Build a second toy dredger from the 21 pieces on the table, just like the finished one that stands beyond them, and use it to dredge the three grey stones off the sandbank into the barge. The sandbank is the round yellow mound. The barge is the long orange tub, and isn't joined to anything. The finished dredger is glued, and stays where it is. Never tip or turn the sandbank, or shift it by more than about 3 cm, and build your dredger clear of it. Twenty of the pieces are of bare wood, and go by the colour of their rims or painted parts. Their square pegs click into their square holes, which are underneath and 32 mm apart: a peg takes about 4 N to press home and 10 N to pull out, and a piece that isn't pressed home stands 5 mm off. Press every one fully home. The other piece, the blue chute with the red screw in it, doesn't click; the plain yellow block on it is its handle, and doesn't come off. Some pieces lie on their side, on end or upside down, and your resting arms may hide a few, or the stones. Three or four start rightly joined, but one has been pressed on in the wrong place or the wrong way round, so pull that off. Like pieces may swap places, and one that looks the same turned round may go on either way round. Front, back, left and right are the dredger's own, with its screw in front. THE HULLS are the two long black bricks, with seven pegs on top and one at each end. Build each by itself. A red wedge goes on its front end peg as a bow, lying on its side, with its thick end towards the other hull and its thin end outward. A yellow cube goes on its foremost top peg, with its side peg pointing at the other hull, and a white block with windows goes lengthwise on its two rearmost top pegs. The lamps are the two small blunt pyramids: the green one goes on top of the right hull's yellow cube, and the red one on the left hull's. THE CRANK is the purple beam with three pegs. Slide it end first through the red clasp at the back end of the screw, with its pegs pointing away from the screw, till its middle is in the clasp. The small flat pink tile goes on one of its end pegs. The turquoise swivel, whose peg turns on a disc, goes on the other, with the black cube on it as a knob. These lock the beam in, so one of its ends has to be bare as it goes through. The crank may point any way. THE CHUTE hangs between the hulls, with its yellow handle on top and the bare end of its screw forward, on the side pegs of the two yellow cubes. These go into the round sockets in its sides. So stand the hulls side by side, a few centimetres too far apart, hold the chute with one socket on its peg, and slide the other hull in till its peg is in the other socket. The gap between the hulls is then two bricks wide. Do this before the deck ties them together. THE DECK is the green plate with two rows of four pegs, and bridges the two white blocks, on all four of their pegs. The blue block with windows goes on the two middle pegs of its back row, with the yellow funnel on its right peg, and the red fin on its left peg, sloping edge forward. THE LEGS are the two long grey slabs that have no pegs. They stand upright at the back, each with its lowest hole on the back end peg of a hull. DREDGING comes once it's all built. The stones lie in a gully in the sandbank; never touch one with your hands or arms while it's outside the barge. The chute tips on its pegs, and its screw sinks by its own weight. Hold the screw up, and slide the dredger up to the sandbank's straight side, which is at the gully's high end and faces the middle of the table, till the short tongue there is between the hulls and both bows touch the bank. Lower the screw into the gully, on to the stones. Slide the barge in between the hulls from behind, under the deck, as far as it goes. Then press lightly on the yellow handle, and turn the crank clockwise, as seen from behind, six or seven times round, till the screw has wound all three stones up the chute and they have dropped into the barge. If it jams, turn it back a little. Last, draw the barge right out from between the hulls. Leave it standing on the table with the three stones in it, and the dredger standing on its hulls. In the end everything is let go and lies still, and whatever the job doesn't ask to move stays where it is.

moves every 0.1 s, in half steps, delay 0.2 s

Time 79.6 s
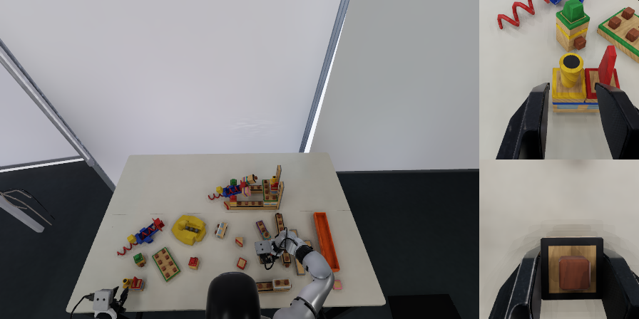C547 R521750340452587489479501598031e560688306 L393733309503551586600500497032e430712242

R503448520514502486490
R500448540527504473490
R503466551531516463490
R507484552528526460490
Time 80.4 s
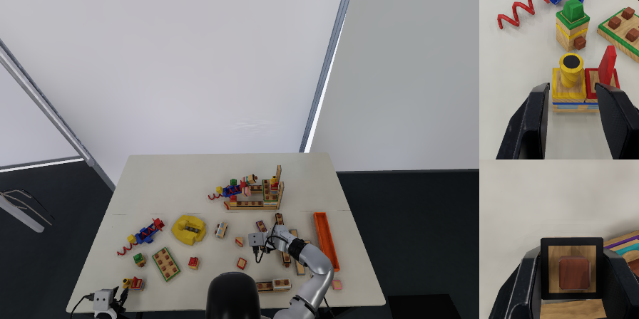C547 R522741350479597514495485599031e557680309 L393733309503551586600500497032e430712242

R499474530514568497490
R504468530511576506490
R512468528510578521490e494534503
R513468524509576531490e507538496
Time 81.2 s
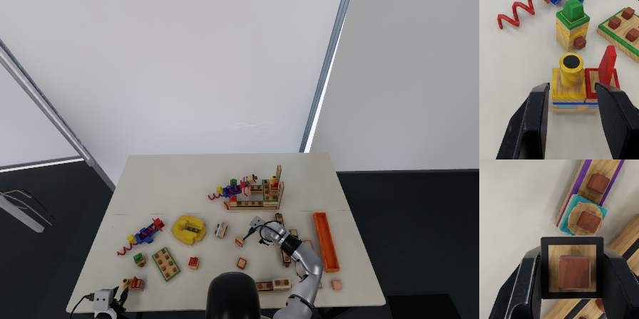C547 R527738358495594533571480568031e553688311 L393733309503551586600500497032e430712242

R499490521513540538490
R493498518513532532490e524518479
R493494516511518520490e515504487
R489488511509506511490
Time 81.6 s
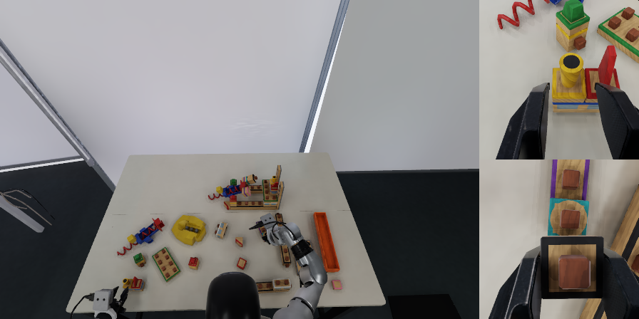C547 R531739359486591539591496542031e557695307 L393733309503551586600500497032e430712242

R486490506503500506490
R493490504
R493490504
R490488504
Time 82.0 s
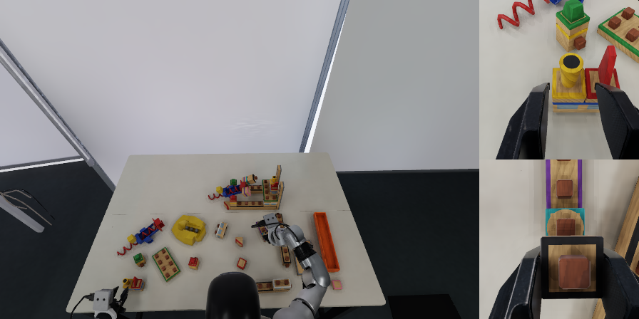C547 R531739361484589543593500536031e558695306 L393733309503551586600500497032e430712242

R493490504
R494494503
R497496503
hold
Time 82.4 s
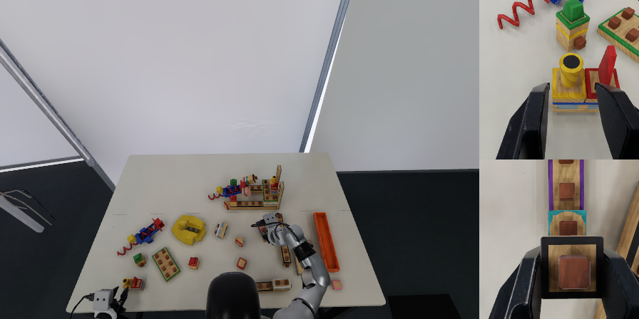C547 R530738361483589543593500536031e558695306 L393733309503551586600500497032e430712242

hold
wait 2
R496496513501498499490
R493494524
R497502525
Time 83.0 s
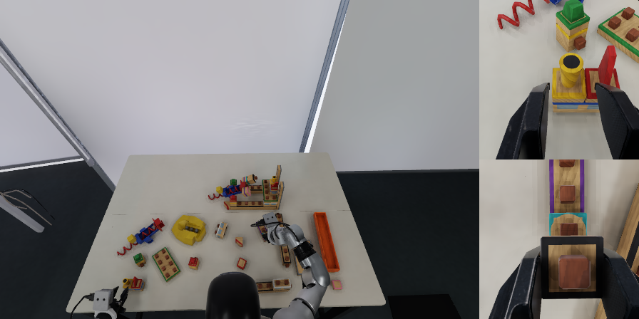C547 R529737361482588544593501537031e558695306 L393733309503551586600500497032e430712242

R502514518
R504518510
R506514506
R506514503
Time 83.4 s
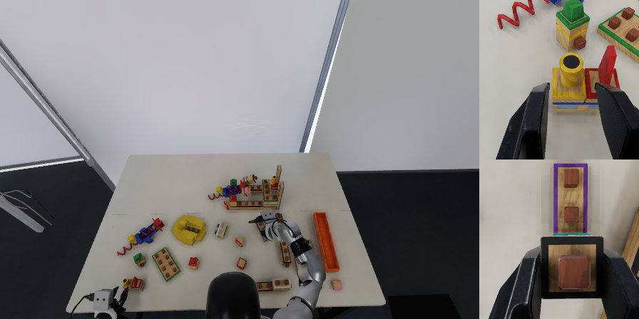C547 R528737365482588544593501538031e555694309 L393733309503551586600500497032e430712242

R503516500
R503516497
R504516496
R506518494
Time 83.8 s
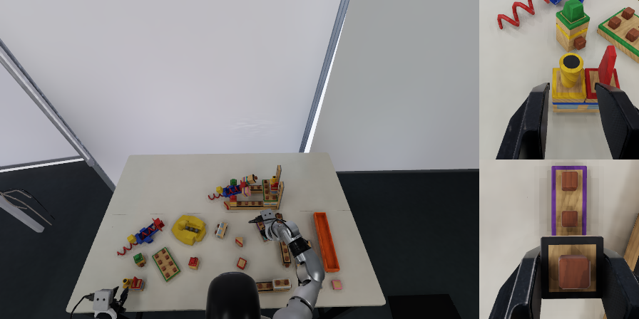C547 R528739366482588545593500537031e555694309 L393733309503551586600500497032e430712242

R506520491496498499490
R506522489494498497490
R508524486491500494490
R507524484491500494490
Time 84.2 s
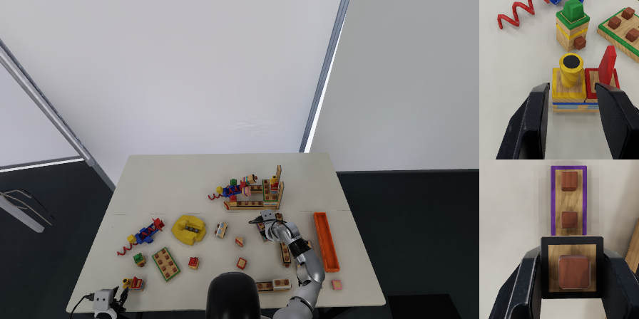C547 R528739366481587545593501537031e555695309 L393733309503551586600500497032e430712242

R507524484490500496490
R507524484491500497490
R507524484491500497490
R507522484493500496490
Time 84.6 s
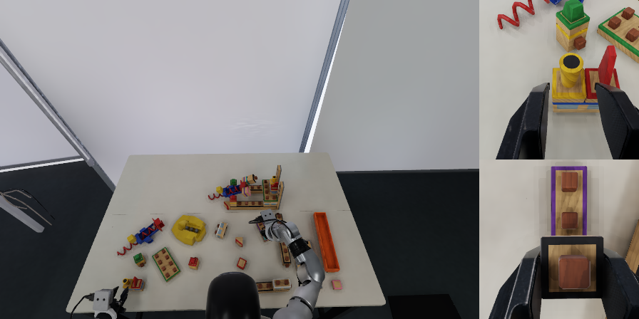C547 R528739366481587545593500537031e555695309 L393733309503551586600500497032e430712242

R507524484493500496490
R507522484493500496490
R507522484491500497490
R506522486491500497490
R507522484491500497490
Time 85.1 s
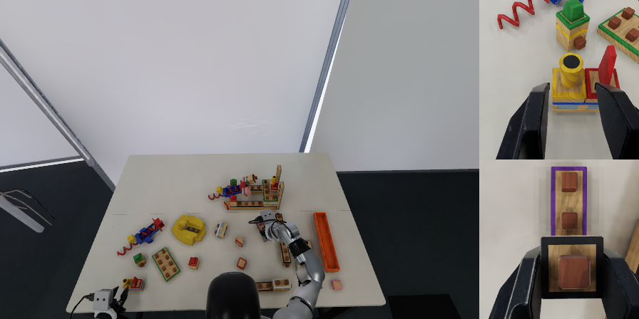C547 R528739366481587546593500538031e555695309 L393733309503551586600500497032e430712242

R506522486491500497490
R506522486491500497490
R506522486491500497490
R506522486493500496490
R506522486493500496490
R503508491494500497490
R501498496499500499490
R503492494
R503488497
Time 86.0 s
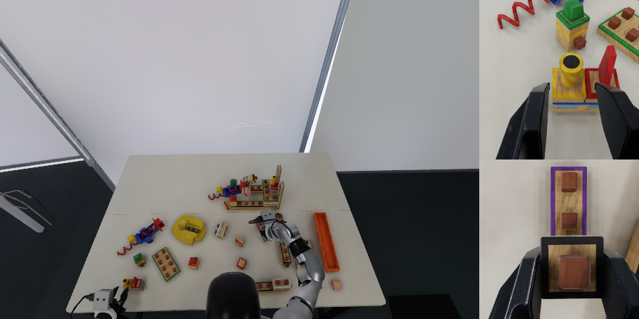C547 R528739366482587545593500537031e555694309 L393733309503551586600500497032e430712242

R499488501
R497490509
R497494509
R497498509
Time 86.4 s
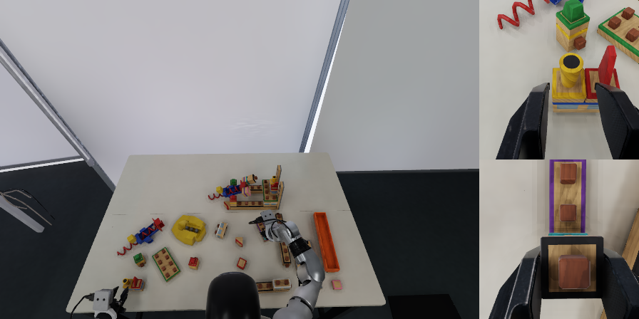C547 R528739365483588544593499537031e555694309 L393733309503551586600500497032e430712242

R499502507
R500506506
R500506506
R500508503
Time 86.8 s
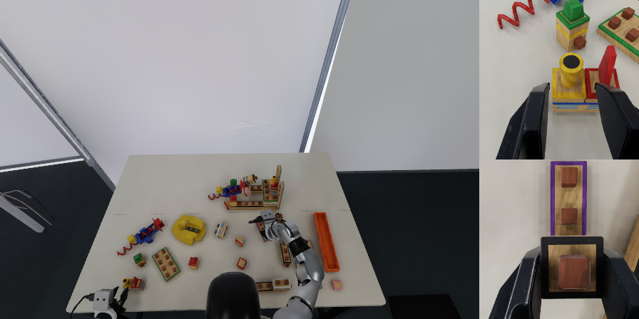C547 R528739366482588544593500537031e554694309 L393733309503551586600500497032e430712242

R503512497499500499490
R504518490494500497490
R506520489493498499490
R506522486491498497490
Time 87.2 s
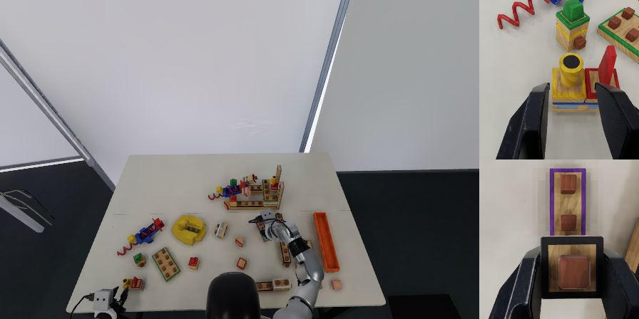C547 R528739367482587545593500537031e554694309 L393733309503551586600500497032e430712242

R506522486493500496490
R506522486493500496490
R506522486491500497490
R506522486491500497490
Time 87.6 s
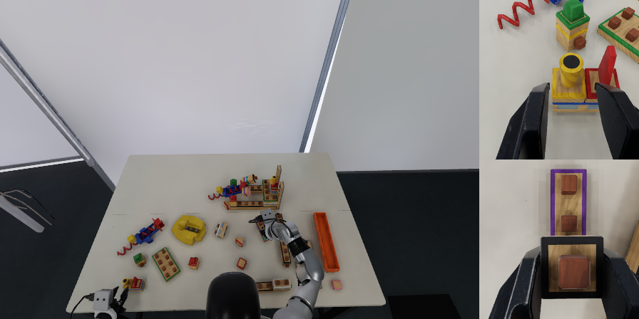C547 R528739367481587545593500538031e554694309 L393733309503551586600500497032e430712242

R506522486491500497490
R506522486493500496490
R506522486493500496490
R504522484493500496490
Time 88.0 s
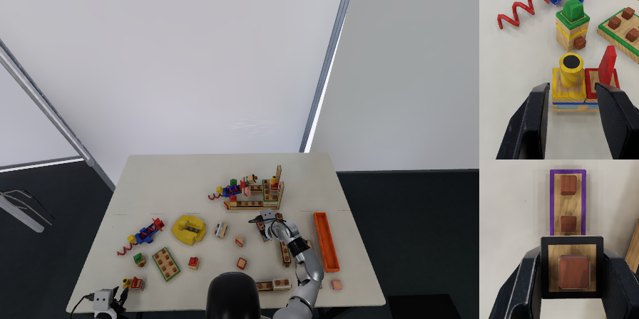C547 R528739367481587545593500537031e554694309 L393733309503551586600500497032e430712242

R504522484491500497490
R504522484491500497490
R506522486491500497490
R504520487493500499490
R506520486493500499490
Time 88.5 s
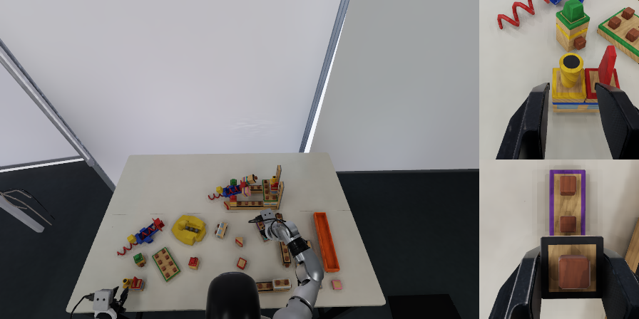C547 R528739367482587545593500537031e554694309 L393733309503551586600500497032e430712242

R506522486491500497490
R506522486491500497490
R504510490494500497490
R501496496499500499490
R501492496
R501488496
R501488493
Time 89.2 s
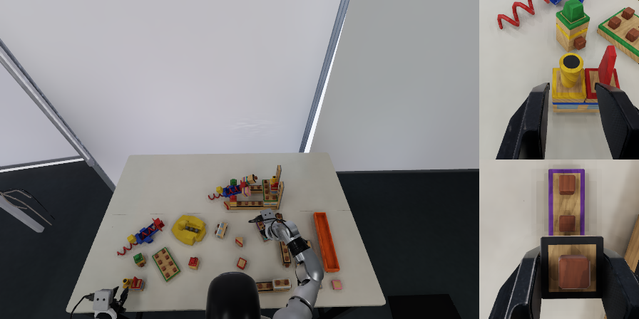C547 R528739367482588545593500537031e554694309 L393733309503551586600500497032e430712242

R501488490
R500494494
R499500499
R497502503
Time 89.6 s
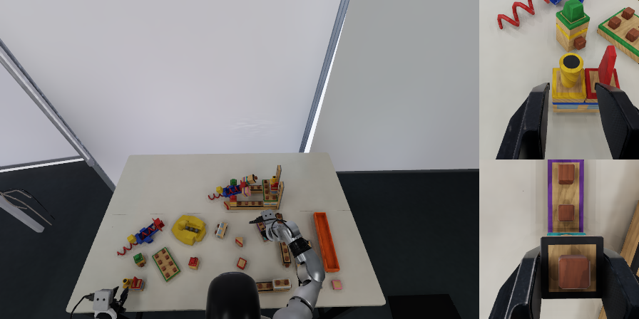C547 R529739365483589543593499537031e555694309 L393733309503551586600500497032e430712242

R499502504
R500506503
R499508501
R500512497
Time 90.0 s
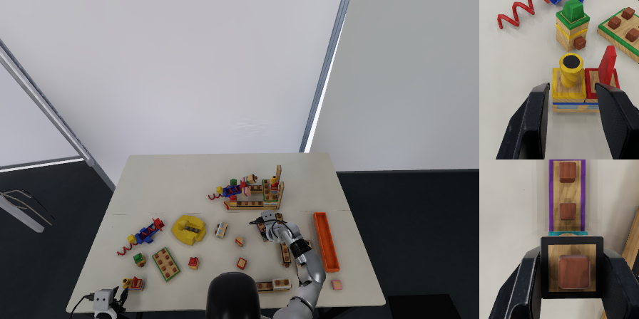C547 R528739365483588544593500537031e555695308 L393733309503551586600500497032e430712242

R503518491496498499490
R504520487494498497490
R507522484491500497490
R507522484491500497490
